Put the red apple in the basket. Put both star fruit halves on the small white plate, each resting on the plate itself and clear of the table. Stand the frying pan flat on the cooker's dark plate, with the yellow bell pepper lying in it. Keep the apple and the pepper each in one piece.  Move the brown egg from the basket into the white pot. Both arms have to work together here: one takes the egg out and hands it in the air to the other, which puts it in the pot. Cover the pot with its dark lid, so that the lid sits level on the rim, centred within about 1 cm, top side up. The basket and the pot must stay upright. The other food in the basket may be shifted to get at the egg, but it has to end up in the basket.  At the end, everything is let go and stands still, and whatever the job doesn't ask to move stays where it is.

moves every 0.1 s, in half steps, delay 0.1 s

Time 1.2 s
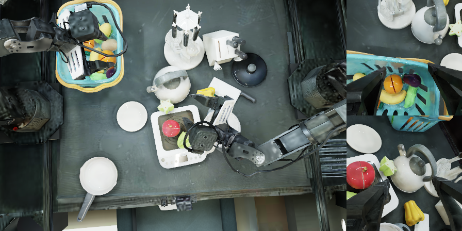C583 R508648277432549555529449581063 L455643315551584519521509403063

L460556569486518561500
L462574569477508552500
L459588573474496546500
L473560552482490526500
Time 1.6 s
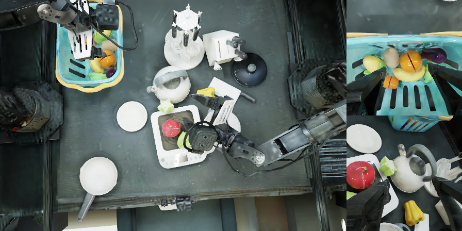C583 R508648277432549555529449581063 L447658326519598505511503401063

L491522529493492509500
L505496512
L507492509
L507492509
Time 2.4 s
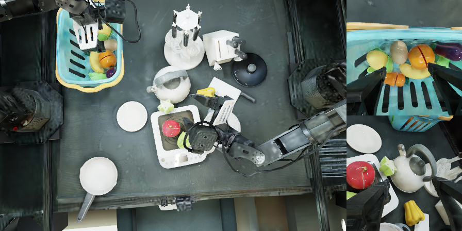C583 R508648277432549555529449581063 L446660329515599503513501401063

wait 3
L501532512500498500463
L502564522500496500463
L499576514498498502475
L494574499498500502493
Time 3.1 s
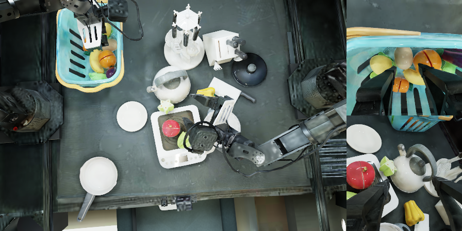C583 R508648277432549555529449581063 L447667333515599504516501401027

L493552485498502502508
L492532477498502502509
L494524475498502504515
L498526476498504504511
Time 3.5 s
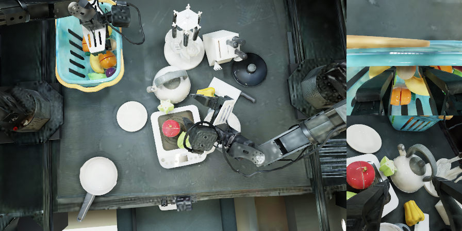C583 R508648277432549555529449581063 L447673332516599503517501401037

L499532472498504504507
L499536468
L501538468
L499540470
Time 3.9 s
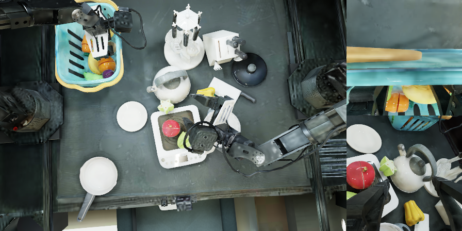C583 R508648277432549555529449581063 L449676330516599504517501401043

L496534474
L490528477495502506500
L490522479495502506500
L492516481495502506500
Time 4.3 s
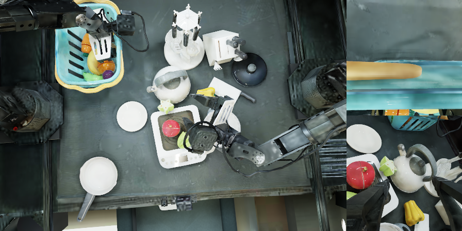C583 R508648277432549555529449581063 L450678330518598505516502401043

L490516481495502506500
L490516481495504506500
L490516481495504506500
L490516481495504506500
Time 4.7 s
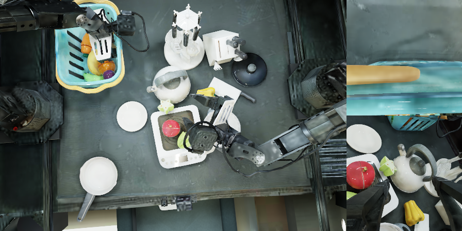C583 R508648277432549555529449581063 L450678330517598505517502401043

L490516481495504506500
L490514481495504506500
L490514481495504506500
L490514481495504506500
L490514481495504506500
L491514483495504506500
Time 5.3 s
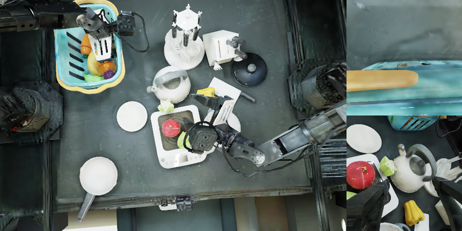C583 R508648277432549555529449581063 L450679330517598504517501401043

L491512483497504506500
L491512483
L493512485
L493510485
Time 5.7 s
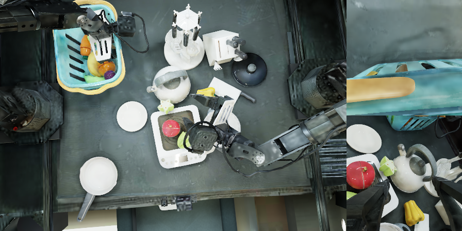C583 R508648277432549555529449581063 L449679329516599504516502401043

L495508488
L495508488
L497490494
L500472500
L488474497
L480478500
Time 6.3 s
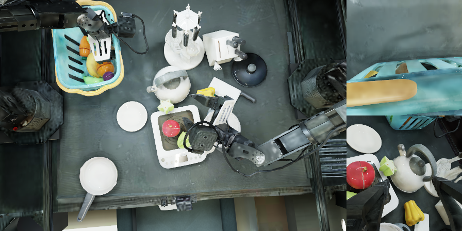C583 R508648277432549555528449581063 L448678328513599501515499401043

L482490502
L484502503
L490514503
L488526501
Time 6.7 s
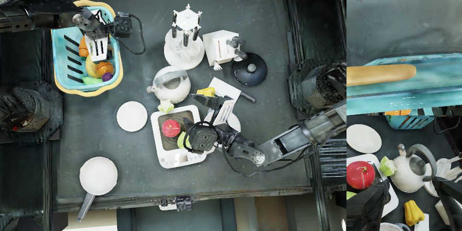C583 R508648277432549555528449581063 L447677328515599503515500401043

L490520503
L490512503
L491504505
L490504503
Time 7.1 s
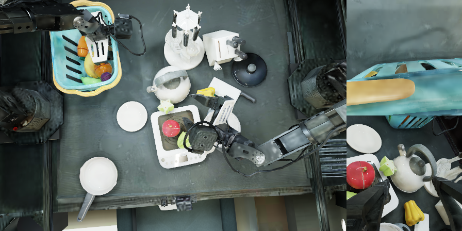C583 R508648277432549555528449581063 L447679328515599503515501401043

L491504505
L491504505
L491504505
L491502505
L491502505
L491502505
L491504505500498500496
L491504505
L492504503500500502493
L494504501
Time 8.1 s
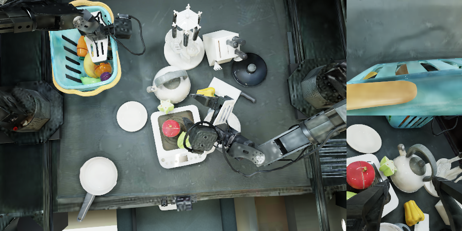C583 R508648277432549555528449581063 L446680328515599503515500401038

L498502500500500500493
L498500500500500500494
L512496505500500500494
L521492512500500500504
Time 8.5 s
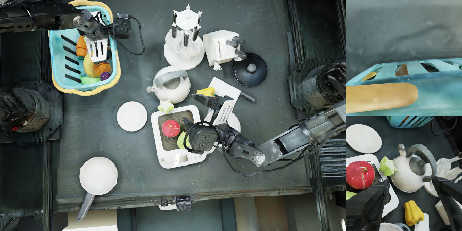C583 R508648277432549555529449581063 L446680328514599503515500401037

L529492513
L531492513
L527492508
L524492506
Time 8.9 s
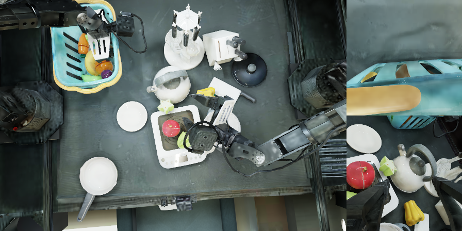C583 R508648277432549555528449581063 L447680330513599502515500401037

L520492502
L520492502
L518492502
L518492502
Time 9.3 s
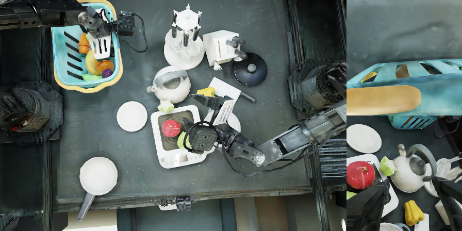C583 R508648277432549555528449581063 L448680330513599502516500401037

L514492499
L512494499
L508496501
L504496500
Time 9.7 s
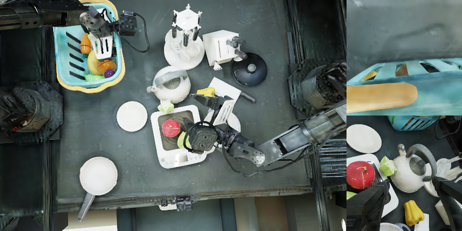C583 R508648277432549555528449581063 L449679330514599502515500401037

hold
hold
hold
R500488498503490488500 L502460502
R500476496508482477500 L504422502
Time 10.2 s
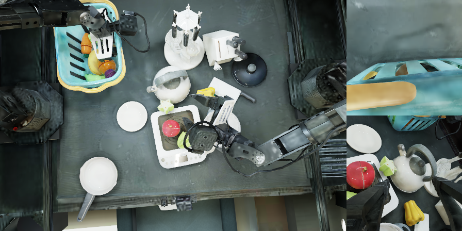C583 R509649277433550555525446580063 L450678330514599502515500401037

R501460494509470469500 L502396502
R499446492507462466500 L498392500
R497442490507454468500 L500372496500502496500
R497442490505452470500 L505352490501502494500
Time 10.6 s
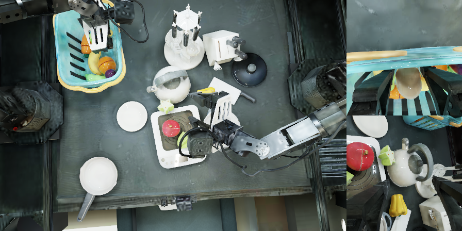C583 R510644277436562545491435576063 L450659330514599502515500401037

R497444488506450476500 L529350466502506482500
R499444488506448480500 L554360441502508474500
R499444486507444485500 L580386415503512470500
R497442488509442489500 L593408400503512470500
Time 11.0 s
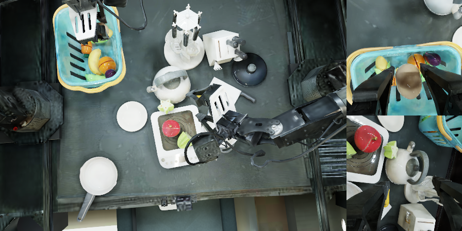C583 R511638276436571529454434560063 L459635322527596503512500401038

R499446488510442495500 L602436389503512470500
R501448488510442499500 L609454385503512468500
R503452488514442503500 L615478386503512466500
R503454490516442505500 L619496386503512466500
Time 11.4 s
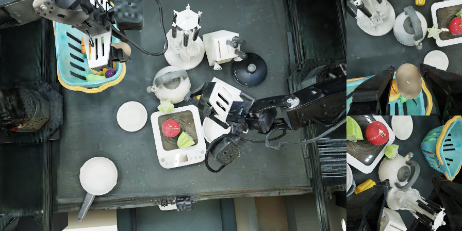C583 R511631275432573513433432529063 L478626301546589501505499400038

R503456486517442510500 L619512388503512468500
R501456486519444514500 L615526386505512470500
R499470490509466511500 L613538388505512472500
R499480492499488506500 L609546387505512472500
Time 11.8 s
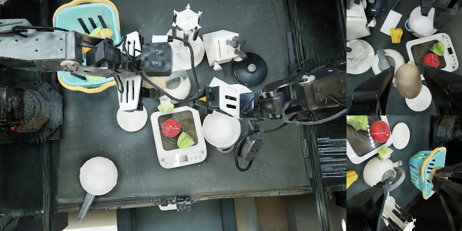C583 R512626274428569499431428496063 L499628280563578498498499400038

R499488494496498504500 L569536430504508482500
R499490494 L531520473503504492500
R498490496 L508510505
R498490496 L503510512
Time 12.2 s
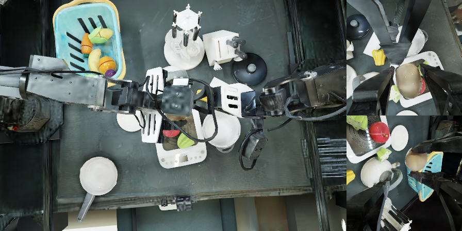C583 R512625273428569498431428496063 L507631270569572496494500400038

R498490498 L501508512
R498496498 L501506512
L501508510
L501506510
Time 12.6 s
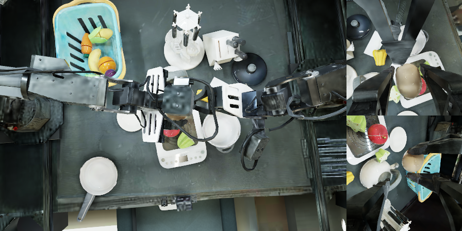C583 R512625273427568497432427496063 L507632270569572497494501400038

L499504506
hold
hold
hold
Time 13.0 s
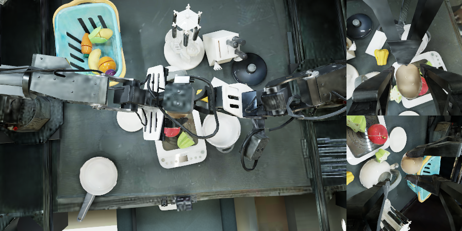C583 R512625273427568497432427496063 L508632271569572497495501400038

hold
R474516494500500500494
R451532492500500500494
R440546493500500500492
R442550495500502500495
R454540498
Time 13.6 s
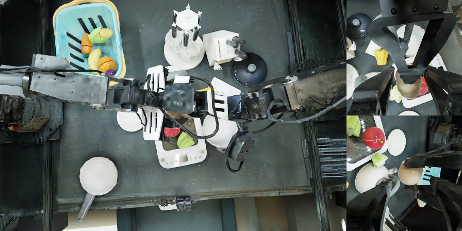C583 R504631272427568497432427497054 L507632271569573497495501400038

R464532497
R478518498
R488508499
R496498500500500500494
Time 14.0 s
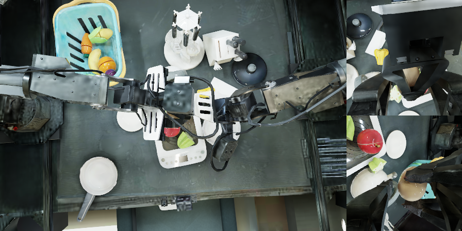C583 R500635272427568497432427497054 L507632271569573497495501400038

R500494500500500500494
R500494500500500500488
R500494500500500500488
R500496500500500500488
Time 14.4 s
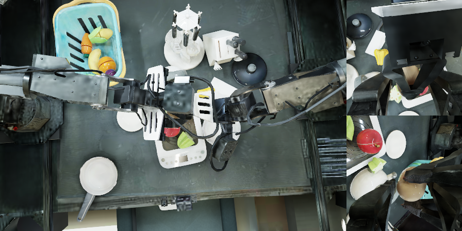C583 R500634272427568497432427497041 L508632271569572497495501400038

R502498498500500500488
R502498498500500500494
R502498500500500500494
R502498500500500500494
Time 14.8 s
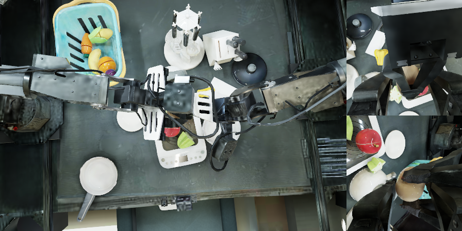C583 R500634272427568497432427497041 L508632271569572497495501400038

R502498498500500500504 L498498498500500500526
L498498500502500500526
L500496500500500500518
L500494498
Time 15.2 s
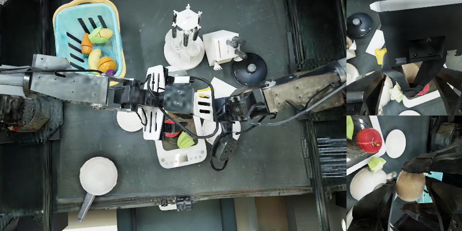C583 R500634272427568498432427497041 L507632271568573497495502400062

R536488497 L502492498
R574480499 L502492500
R611474494502492496500 L502492500
R630480488507484489500 L502490498
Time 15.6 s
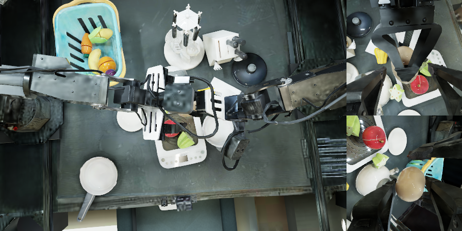C583 R510630272427568497432427497041 L507633271568573497495501400062

R610514484514468475500 L487452487
R584548478519454466500 L472418475500500500500
R560582475520448460500 L463470461502502520500
R548598476520450458500 L462548456502502542500
